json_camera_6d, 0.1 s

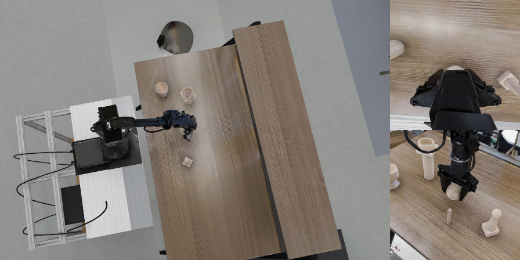R -34 -1 1299, -2 18 98, 28 95 -17, 40. Camera 1323, -1 -18 -98
{"arm": {"position": [-0.034, -0.001, 1.299], "rotation": [0.961, -0.269, 0.068, 0.277, 0.945, -0.172], "gripper": 0.040}}

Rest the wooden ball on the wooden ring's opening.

{"arm": {"position": [-0.031, -0.008, 1.274], "rotation": [0.961, -0.273, 0.036, 0.275, 0.944, -0.180], "gripper": 0.000}}
